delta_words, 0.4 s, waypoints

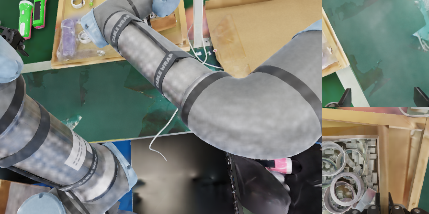R -139 678 600, -3 99 16, 22 16 -96, 12. L -533 641 446, 0 100 0, -33 0 -94, 87. Camera 763, -12 91 40, 99 13 0

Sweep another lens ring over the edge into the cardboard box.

R down 11 near 1 close 12 L right 0 tipaway 0 open 1
